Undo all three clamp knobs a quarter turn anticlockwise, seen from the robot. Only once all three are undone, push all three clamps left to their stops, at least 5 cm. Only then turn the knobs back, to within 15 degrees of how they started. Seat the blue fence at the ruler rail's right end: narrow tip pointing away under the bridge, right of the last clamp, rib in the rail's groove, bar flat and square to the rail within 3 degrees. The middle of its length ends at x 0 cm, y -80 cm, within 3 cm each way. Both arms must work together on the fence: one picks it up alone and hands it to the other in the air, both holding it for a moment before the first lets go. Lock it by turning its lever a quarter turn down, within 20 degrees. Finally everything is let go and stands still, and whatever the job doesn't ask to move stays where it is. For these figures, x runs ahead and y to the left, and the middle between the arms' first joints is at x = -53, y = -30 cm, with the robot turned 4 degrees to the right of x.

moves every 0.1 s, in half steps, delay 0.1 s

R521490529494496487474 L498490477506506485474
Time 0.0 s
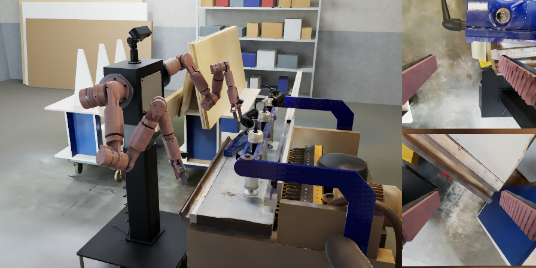C519 R484677603526596492534483408082e431647591 L557677810524597490466499406082e521650847

R548476559486494473474 L501478453510512469474
R559470579482492466482 L497474436514520461481
R565464590478490461500e542494534 L494472428515522457500e486526412
R566462593478490461500e541490539 L493470424515522457500
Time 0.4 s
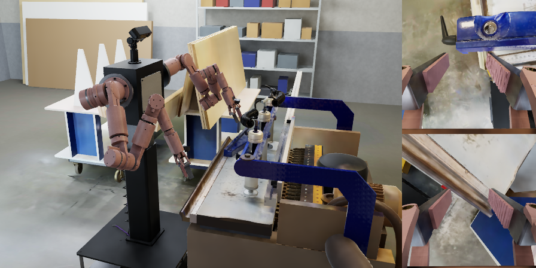C519 R493673616543588482533466412055e435649597 L557673801546589496459517410055e522650842

R564466592478488461500 L489468415514522455500
R566466598480488460500 L495468424518524454500
R563464597478490461500 L495468425516522454500e367582423
R562464599478490461500e522508571 L489474426515520459500e333586446
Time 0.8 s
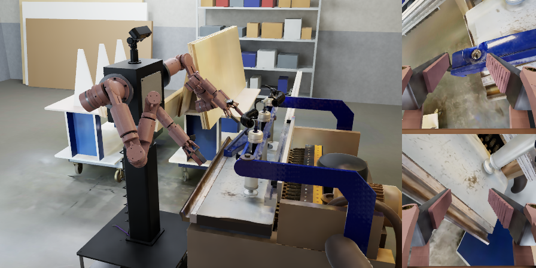C519 R508666638572564472524440424055e441651611 L557664782576565494455547424055e509658826

R561464597479490463500e523500560 L488474428515518457500
R564462598476488462500 L488476434515516457500
R561464595479490463500 L489476432517518458500e409526523
R563464597478490461500 L492474433515518459500
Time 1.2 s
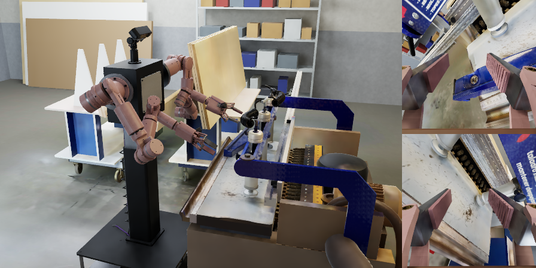C519 R522659658588536470509423436055e444652624 L555658766593536488465569436055e485670823

R563466595478490461500 L493474431517520458500
R574464584479492465500 L510468426518520454500e509502526
R584466572481492469500 L525470426517518456500
R588472539486494477500 L551480444511512471500
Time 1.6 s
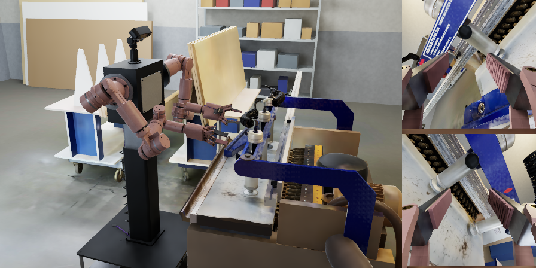C519 R538653676596506473491414449055e447652634 L556652749597507476482585450055e483671827

R584484505494498489500 L572486462504506486500
R550488497498500494500 L545490482502502493500e504498494
R512490498 L512490498e480506496
R504490501 L501498502
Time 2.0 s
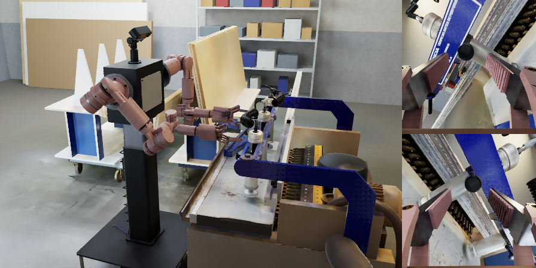C519 R548652677597501474488413452055e450649637 L566651744596501473486587453055e489669828

R504490501
R504492501
R504492501
R502494499
R500496500
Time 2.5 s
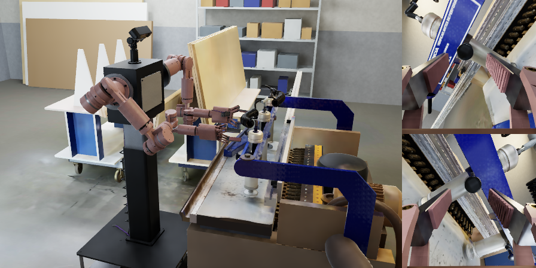C519 R548651678597501474488413452055e451649637 L565651744596501473486587453055e488669827

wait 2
R518494498 L518496496
R534488495 L535492492
R535488492 L537492491e499498490
R533494493 L535494492e492500488
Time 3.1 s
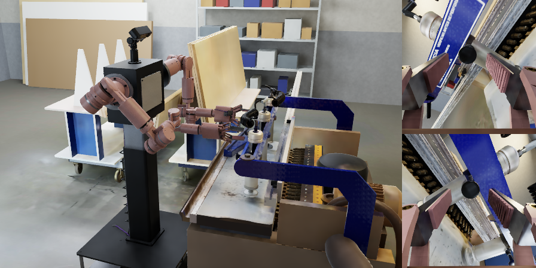C519 R553649677597501474488413452055e452647637 L570649743596500473486587452055e490669826

R529498492 L530500496
R525498491 L526500495
R513498495 L514498497
L504498499
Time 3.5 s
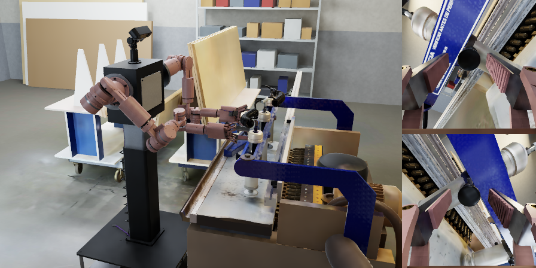C519 R558649676597500474488413452055e454645637 L576649742596500474486587452055e490669825

hold
hold
R498502501500500500493 L499504498500500500493
R498504501500500500493 L499506498500500500493
R501502502500500500487 L500502500500500500487
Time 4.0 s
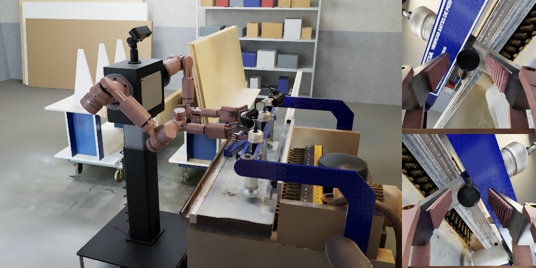C519 R559649675597500474487413452050e454645637 L576650742596501473486587452049e490668825

R500502500500500500487 L500500500500500500487
R500500500500500500487 L500500500500500500487
R500500500500502500487 L499500498500500500487
R498500501473500507487 L499500498473500507487
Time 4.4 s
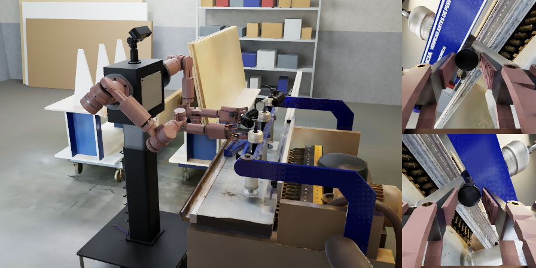C519 R559649675597500474487413452032e455644637 L576649742596500474487587452032e489669825

R500500500448500514487 L500500500448500514487
R502498499428500519493 L501502502428498519493
R501500502413500524493 L500502500413500524493
R501500502407500524493 L500502500409500525493
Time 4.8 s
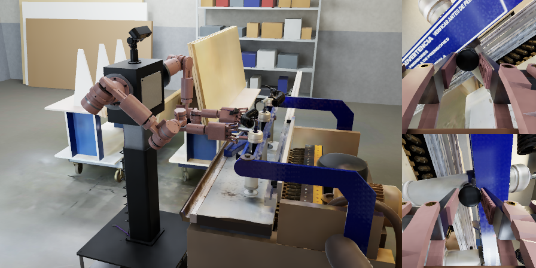C519 R559649676597501474502400504032e458640637 L576650741596500474477546414032e486669824

R500496500409500523490 L501502502409500525490
R500498500409500525490 L500502500409500525490
R501494502412500522490 L501502502413498524490
R501494502428500519490 L501502502429500521490
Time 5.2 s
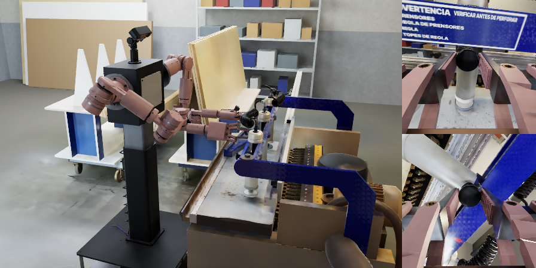C519 R559649676597500474519430569032e463633637 L576650741596500474475473407032e482670823

R501498502444500515490 L500500500444500515490e501500502
R501496502472500505490 L500500500473500507490e507500502
R500498500
hold
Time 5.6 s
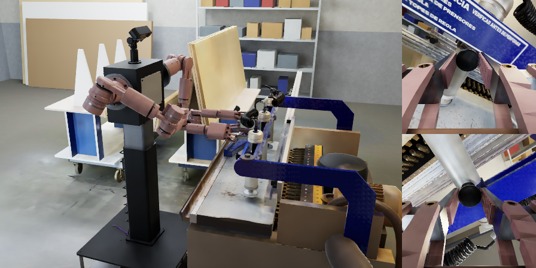C519 R559649676597500474523450584032e465629637 L576650741596500474477450416032e481670823

hold
hold
R501498502500500500524
R500500500500500500524
R500500500500500500519
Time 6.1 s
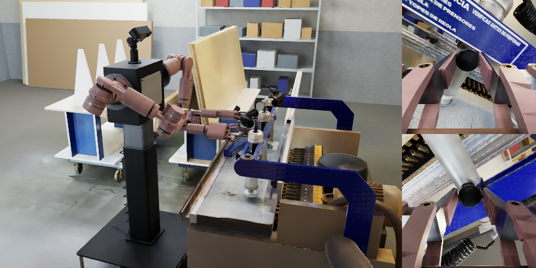C519 R559649676597500474522450584044e465629637 L576650741596500474477450416032e481670823

hold
hold
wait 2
R461500505502500499500
R423500510506500498500
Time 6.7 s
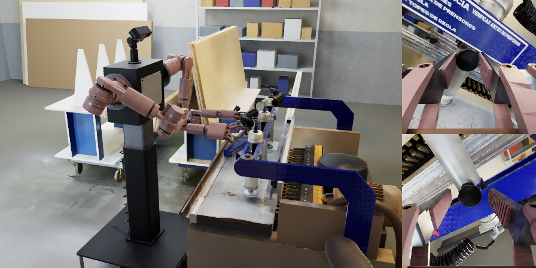C519 R557649676597500474523450583055e465630636 L576650741596500474477450416032e481670823

R435502478527500493500
R452502441547500488500
R467502418549500487500
R477502421549500487500
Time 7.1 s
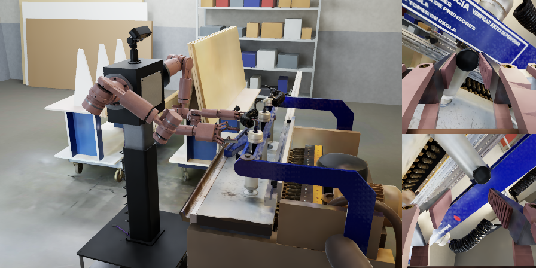C519 R544648667597500474517426565055e461634626 L576650741596500474477450416032e481670823

R478502419550500487500
R478502419550500487500
R480502418549502487500
R478502419549500487500
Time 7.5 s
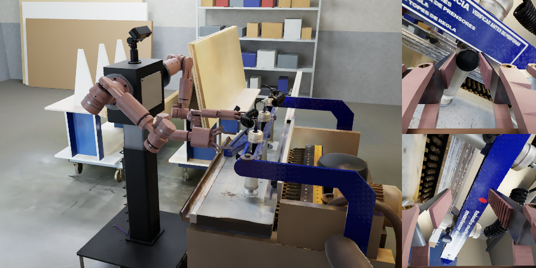C519 R540649651597500474510407535055e455635610 L576650741596500474477450416032e481670823

R477502417549500487500
R477502417549502487500
R480502418549502487500
R477502417550500487500
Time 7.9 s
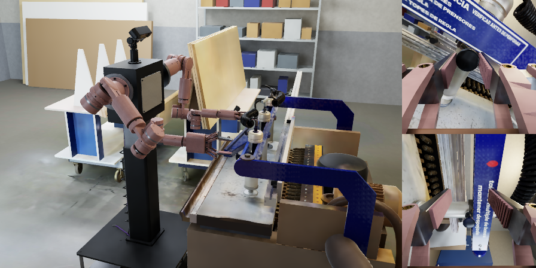C519 R534649632596500474498400491055e443633592 L576650741596500474477450416032e481670823

R478500419549500487500
R481500414547502488500
R507500430535502490500
R535500443523502494500e476480474
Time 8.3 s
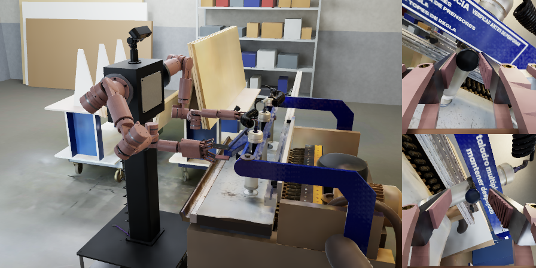C519 R532649617597501474489409459055e433629581 L576650741596500474477450416032e481670823

R546498461511500496500
R548498479
R526502489
R506498498
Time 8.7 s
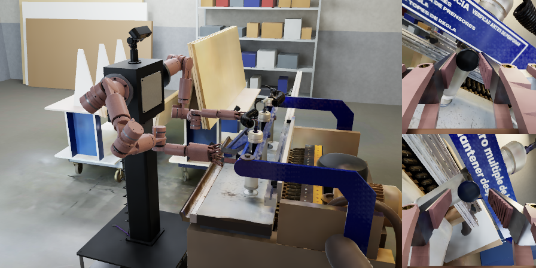C519 R540649610597500474487413453055e431626578 L576650741596500474477450416032e481670823

hold
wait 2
R502500506500500500493
R505500513500500500493
R503500509500500500487
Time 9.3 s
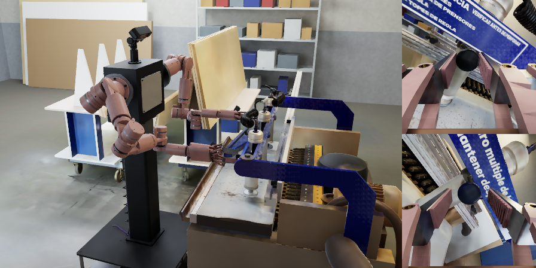C519 R541649611597500474488413452051e432627579 L576650741596500474477450416032e481670823

R501500502500500500487
R500500500500500500487
R500500500500500500487
R500500500475500507487
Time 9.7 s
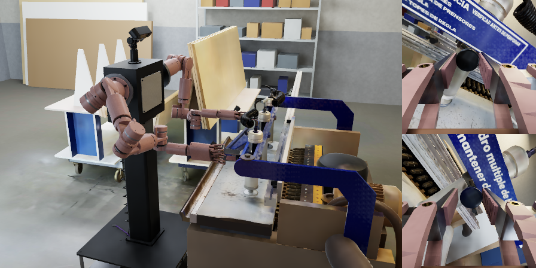C519 R541649612597500474487413452034e433627580 L576650741596500474477450416032e481670823

R500502500448502516487
R500498500429500521493
R501500502413498524493
R503496501409500523493
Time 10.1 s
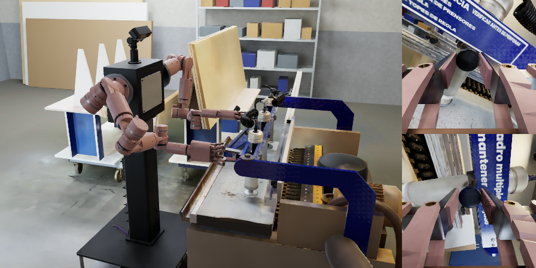C519 R541649612597501474500400495032e436624580 L576650741596500474477450416032e481670823

R501496502409500523490
R501498502411500525490e511488502
R501498502413500524490e511488502
R500500500430500518490
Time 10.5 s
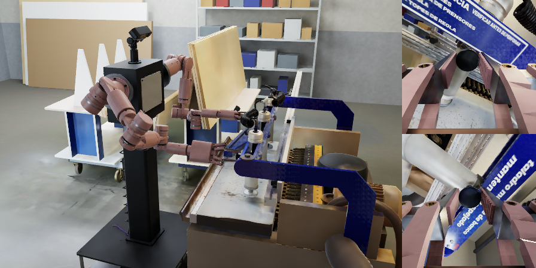C519 R541649612596501474520430568032e440619580 L576650741596500474477450416032e481670823

R501498502446500515490
R500500500471500508490
hold
R503498508 L503500508
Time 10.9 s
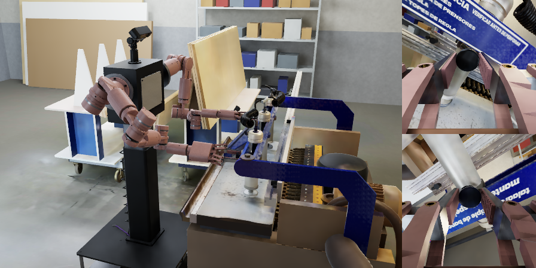C519 R541649612596501473524450583032e442617581 L576650741596500474477450416032e481670823

R505498513 L503502514
R507500527 L507502527
R509500539 L512500540
R512500547 L512502547
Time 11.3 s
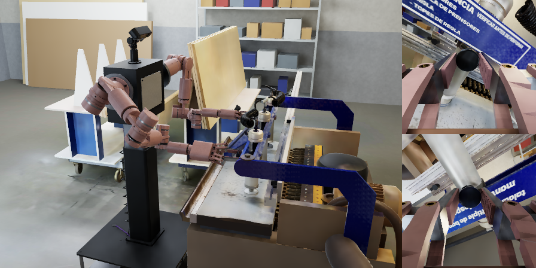C519 R542649616596501472524450583032e445619584 L577650745596500472476450417032e481671827

R513500550 L513502549
R511500538 L511502537
R507500527 L507502527
R504498518 L505500520
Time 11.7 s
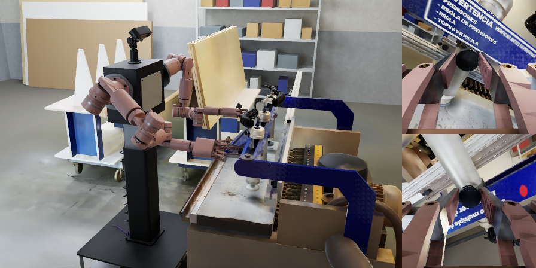C519 R544649624596501473524450583032e449623590 L579650753596500472476450417032e482671834

R502498512 L505500513
R503500508 L503500508
R502500506 L502500506
R501498504 L501500504
